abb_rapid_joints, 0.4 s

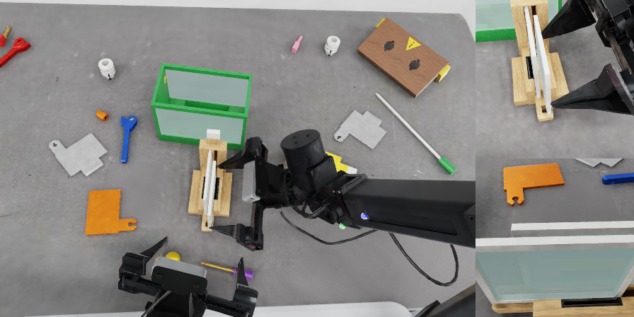R joints 33 95 38 15 -39 -33, 259 -12 60, 13 85 -51, 99 -15 1, 112. L joints -89 79 41 -21 -57 -55, 143 20 121, 83 -28 -49, -31 -95 2, 113. Camera 1 4 704, 46 -7 -89, -4 -100 5
T_ROB_R: MoveAbsJ [32.8,94.6,38.0,15.3,-39.1,-33.5], vmax, fine, tool0;
T_ROB_R: g_MoveTo 111.8;
T_ROB_L: MoveAbsJ [-89.2,78.6,41.3,-20.8,-56.7,-55.0], vmax, fine, tool0;
T_ROB_L: g_MoveTo 112.7;

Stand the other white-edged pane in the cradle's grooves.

T_ROB_R: MoveAbsJ [37.5,84.6,29.5,22.4,-23.4,-18.4], vmax, fine, tool0;
T_ROB_R: g_MoveTo 114.0;
T_ROB_L: g_MoveTo 113.0;
